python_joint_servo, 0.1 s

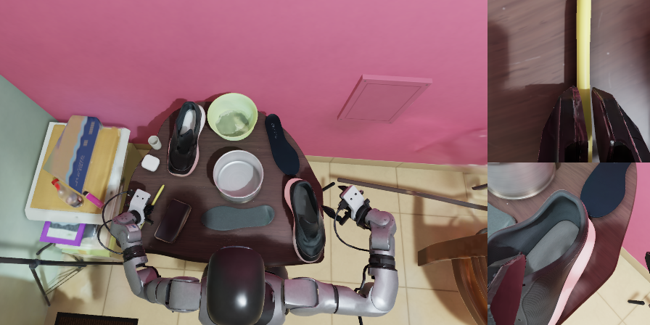R joints 7 -78 -18 2 52 21 59, 270 -276 177, 55 58 -60, 72 -70 -1, 79. L joints -12 51 17 15 2 40 -60, 274 331 20, 52 -25 -82, -40 -92 3, 8. Camera 51 -5 1140, 33 0 -94, 0 -100 0
right.servo_j([0.123, -1.364, -0.317, 0.041, 0.901, 0.366, 1.033])
right.gripper.move(0.079)
left.servo_j([-0.216, 0.882, 0.302, 0.268, 0.031, 0.697, -1.041])
left.gripper.move(0.008)

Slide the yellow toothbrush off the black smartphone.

left.servo_j([-0.238, 0.888, 0.299, 0.305, 0.036, 0.664, -1.034])
left.gripper.move(0.000)
